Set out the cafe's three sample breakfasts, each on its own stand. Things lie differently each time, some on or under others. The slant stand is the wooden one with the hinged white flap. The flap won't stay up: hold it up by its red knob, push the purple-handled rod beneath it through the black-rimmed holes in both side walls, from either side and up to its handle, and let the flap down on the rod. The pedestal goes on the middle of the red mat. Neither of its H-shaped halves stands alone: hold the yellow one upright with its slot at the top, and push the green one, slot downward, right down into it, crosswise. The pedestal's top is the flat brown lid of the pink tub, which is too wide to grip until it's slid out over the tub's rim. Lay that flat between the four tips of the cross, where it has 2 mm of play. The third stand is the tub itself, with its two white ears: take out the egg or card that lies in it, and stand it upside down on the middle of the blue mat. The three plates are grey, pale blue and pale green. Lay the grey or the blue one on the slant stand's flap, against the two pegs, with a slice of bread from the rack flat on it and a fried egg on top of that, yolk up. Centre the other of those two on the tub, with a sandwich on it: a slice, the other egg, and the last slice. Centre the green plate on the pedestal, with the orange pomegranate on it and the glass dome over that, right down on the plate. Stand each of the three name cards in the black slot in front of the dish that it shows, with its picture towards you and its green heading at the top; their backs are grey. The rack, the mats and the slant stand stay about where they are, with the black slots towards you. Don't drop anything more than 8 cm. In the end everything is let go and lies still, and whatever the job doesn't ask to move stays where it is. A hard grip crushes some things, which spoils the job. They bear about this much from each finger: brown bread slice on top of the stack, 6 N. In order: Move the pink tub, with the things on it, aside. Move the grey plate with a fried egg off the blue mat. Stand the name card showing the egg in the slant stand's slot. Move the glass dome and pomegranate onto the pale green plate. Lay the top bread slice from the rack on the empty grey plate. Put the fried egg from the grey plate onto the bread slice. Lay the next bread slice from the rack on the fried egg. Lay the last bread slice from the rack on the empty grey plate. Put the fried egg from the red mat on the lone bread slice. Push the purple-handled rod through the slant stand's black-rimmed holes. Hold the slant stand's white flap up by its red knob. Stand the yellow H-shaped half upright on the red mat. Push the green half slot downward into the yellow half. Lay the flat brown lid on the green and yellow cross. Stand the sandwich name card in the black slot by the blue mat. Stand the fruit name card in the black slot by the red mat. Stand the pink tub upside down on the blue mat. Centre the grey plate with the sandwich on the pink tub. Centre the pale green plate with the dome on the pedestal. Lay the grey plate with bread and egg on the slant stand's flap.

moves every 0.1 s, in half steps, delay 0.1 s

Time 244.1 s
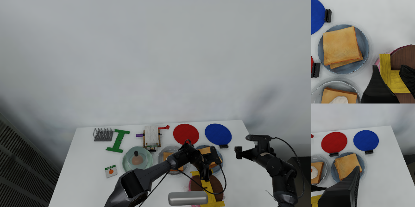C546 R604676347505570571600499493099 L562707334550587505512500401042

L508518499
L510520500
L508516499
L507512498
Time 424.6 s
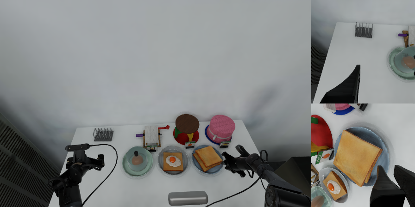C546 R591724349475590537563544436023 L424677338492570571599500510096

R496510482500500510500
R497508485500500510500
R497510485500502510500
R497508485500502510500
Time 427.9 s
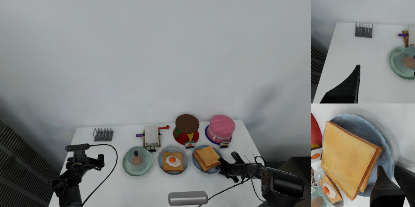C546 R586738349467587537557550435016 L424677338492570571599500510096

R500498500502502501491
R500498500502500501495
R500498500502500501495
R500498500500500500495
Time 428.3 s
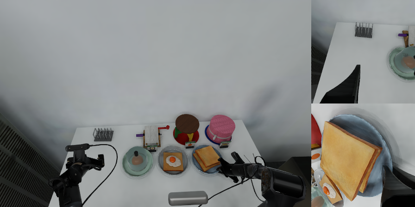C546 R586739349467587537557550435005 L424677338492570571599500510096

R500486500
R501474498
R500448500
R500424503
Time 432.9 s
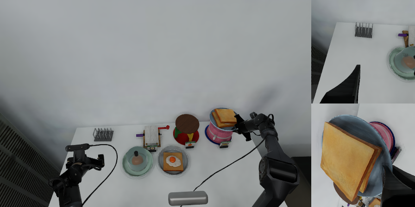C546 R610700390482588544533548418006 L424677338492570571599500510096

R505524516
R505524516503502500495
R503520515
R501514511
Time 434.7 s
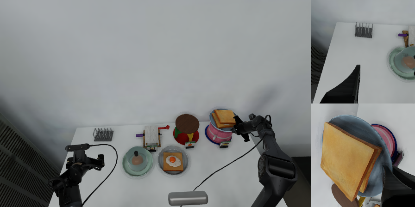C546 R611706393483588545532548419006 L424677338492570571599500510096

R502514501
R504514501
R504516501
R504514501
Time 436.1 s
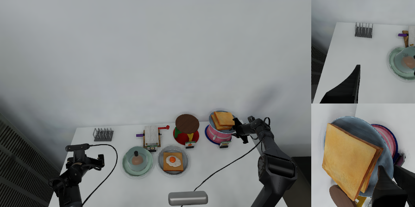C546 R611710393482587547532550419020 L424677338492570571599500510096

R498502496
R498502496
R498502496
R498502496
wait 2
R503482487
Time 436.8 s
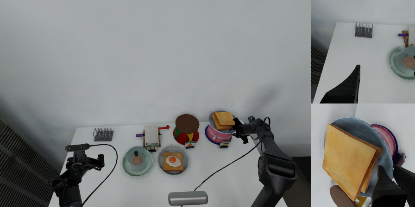C546 R611710393482587547531550419021 L424677338492570571599500510096

R508464476
R490450467500494500500
R476446463500490500500
R447468467500484500500
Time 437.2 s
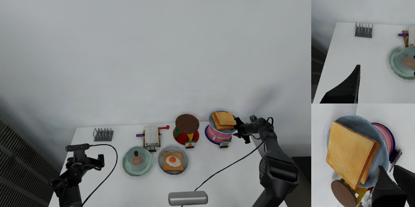C546 R610704390481587546533550420021 L424677338492570571599500510096

R428488469498480499500
R416504475498476499500
R412510477500476500500
R415510479501476498500
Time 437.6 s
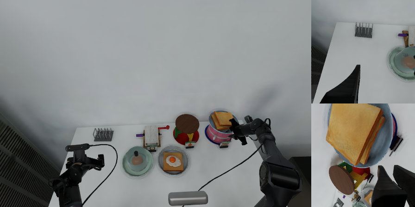C546 R599701384477587543540549423021 L424677338492570571599500510096

R417510483503476500500
R415510485503476500500
R415510485504476501500
R415510485504478501500
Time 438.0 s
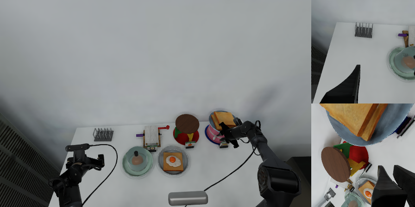C546 R586704380472588539551548429021 L424677338492570571599500510096

R413512485504478501500
R413512485504478501500
R413512485504478501500
R413512485503478502500
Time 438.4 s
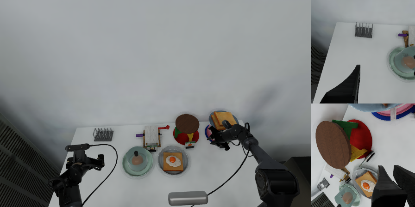C546 R572706376467588535560548436021 L424677338492570571599500510096

R413514485503478502500
R414514484503480502500
R414518484503480502500
R412522482502480501500
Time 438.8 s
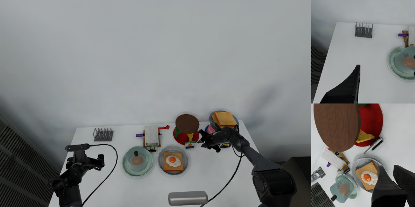C546 R559708373463587532568549445021 L424677338492570571599500510096

R414524484500480503500
R414526484500480503500
R412528482499480502500
R412526482500480500500
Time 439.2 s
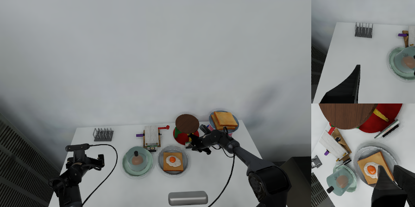C546 R545711369459587527574549453021 L424677338492570571599500510096

R412526482502480501500
R411522487503480502500
R413520491503480502500
R412520489503480502500
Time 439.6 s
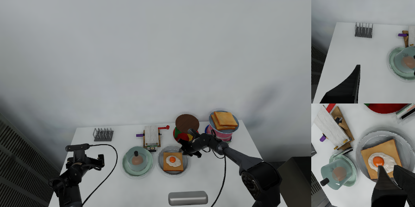C546 R532715365457588521579548462021 L424677338492570571599500510096

R409522487503480502500
R409522487503480502500
R409524487500480503500
R410524488500480503500
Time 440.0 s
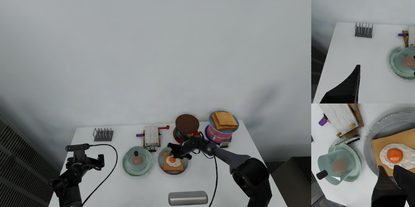C546 R518719361455588516583548472021 L424677338492570571599500510096

R417522489502482504500
R438516492503488502500
R448516495503490502500
R453514499502492504500
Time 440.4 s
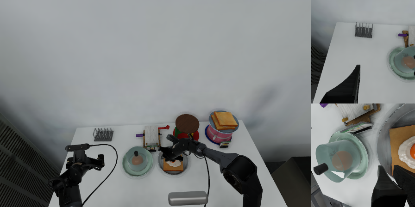C546 R507723359453588511585548480021 L424677338492570571599500510096

R454514500500492503500
R457512500502492501500
R463510499502494501500
R470510497
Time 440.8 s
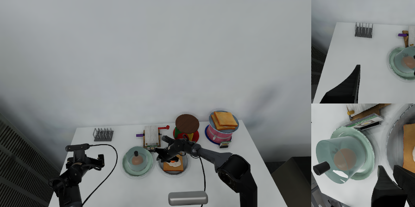C546 R501725358452587510586549484021 L424677338492570571599500510096

R474512497500496503500
R476510499
R476510502502496501500
R473506502
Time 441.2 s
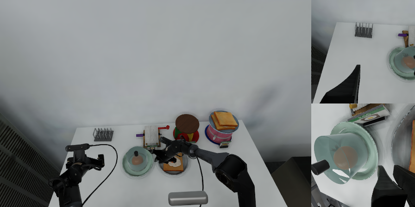C546 R499726357452587508586548486021 L424677338492570571599500510096

R479504504
R486504502
R490504503
R490504503
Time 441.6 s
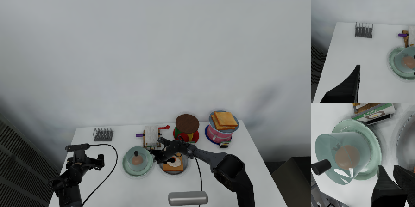C546 R497727357452587508586549486021 L424677338492570571599500510096

R492504504
R492502504
R492502504
R495500503
R496500502
hold
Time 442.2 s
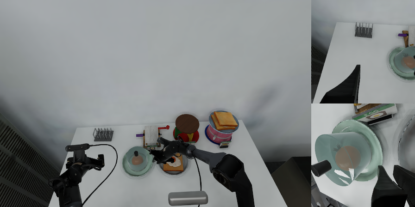C546 R496727357452587508586549487021 L424677338492570571599500510096

hold
hold
R489516501500498500500
R482530504
R480536502
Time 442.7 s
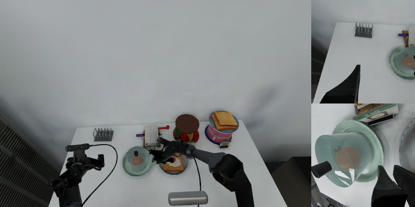C546 R495728358452587508586549487021 L424677338492570571599500510096

R483534502
R485526503
R488520503
R489516501
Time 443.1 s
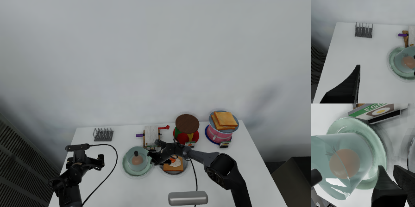C546 R492734358452587508586549487021 L424677338492570571599500510096

R492512501
R492512501
R492512501
R492514501
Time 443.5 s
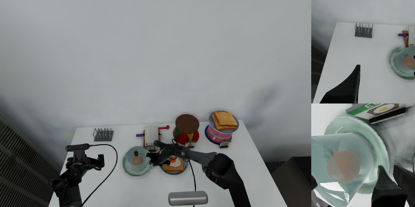C546 R491737358452587508586549487021 L424677338492570571599500510096

R493510499
R497506500
hold
hold
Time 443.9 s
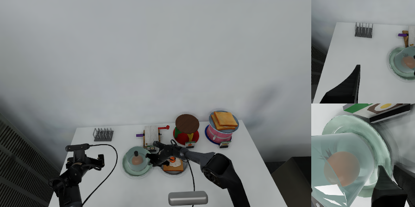C546 R490738358452587508586549487021 L424677338492570571599500510096

hold
R500500500500498500479
R499500502500498500479
R500500500500500500492
R500500500499502502495
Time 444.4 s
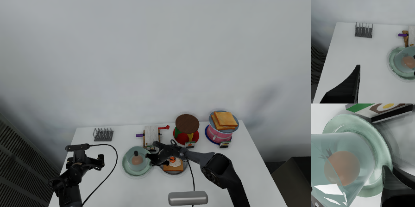C546 R490738358452587508586549489005 L424677338492570571599500510096

R500500500497502500495
R500500500499502502495
R503488500
R503476500
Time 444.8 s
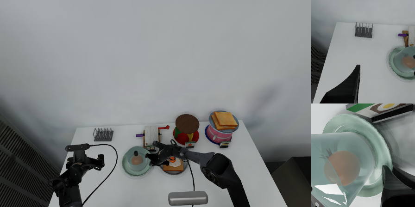C546 R489738358451587508586549488005 L424677338492570571599500510096

R503450500
R503424500
R502428504
R497440510508498503495
R492448517511500506495
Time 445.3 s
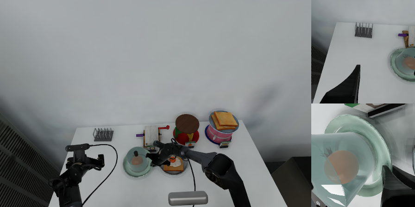C546 R491735356454589503588546485005 L424677338492570571599500510096

R490452520509500507495
R488454519509500507495
R488454519511500509495
R491460518509502507495
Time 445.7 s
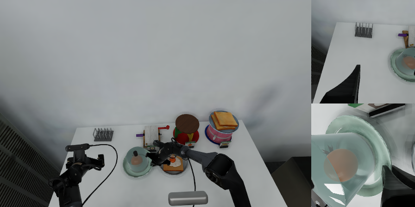C546 R491733356454589504588546486005 L424677338492570571599500510096

R492472514508502506495
R494486511505502504495
R498496506
hold
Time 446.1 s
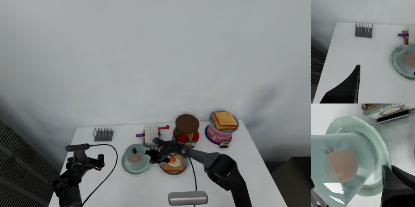C546 R490729358452587507586549487005 L424677338492570571599500510096

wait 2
R511468506500504500495
R520436510500506500495
R530412513500510500495
R535400517502512501495
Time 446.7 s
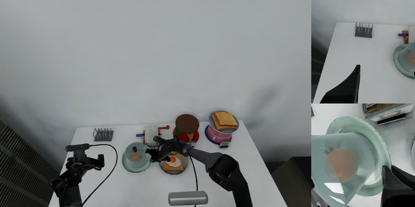C546 R491724358452587508586549486005 L424677338492570571599500510096

R545406520500516500495
R552414521500516500495
R560424524498520499495
R565428528498522499495
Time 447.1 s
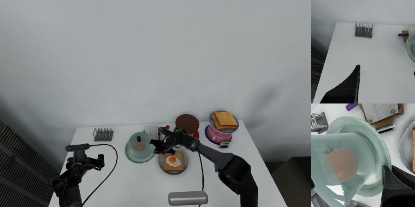C546 R498708363452587514584550479005 L424677338492570571599500510096

R569436531500524500495
R574440535499526502495
R576450536500526500495
R576456536500528500495
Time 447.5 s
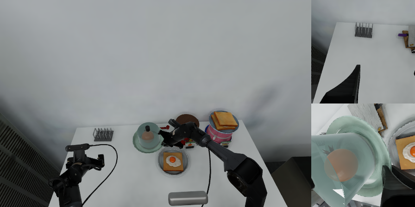C546 R509697368454586521580550468005 L424677338492570571599500510096

R557470527500520500495
R556476529500520500495
R564478532502522501495
R553482526502520501495
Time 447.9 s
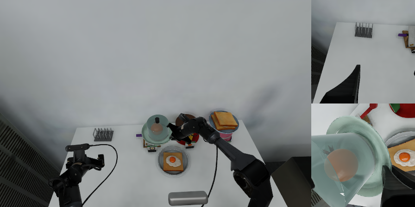C546 R520691374457586527575551458005 L424677338492570571599500510096

R561486532502522501495
R567492535500526500495
R556500526499520502495
R565504530500524500495
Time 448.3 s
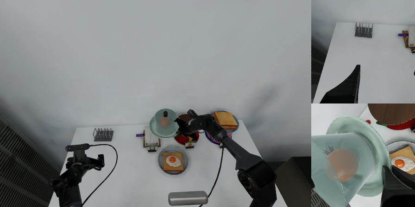C546 R529688379460585533569552449005 L424677338492570571599500510096

R570508534500524500495
R557506532502520501495
R561510535502522501495
R566516539503526502495
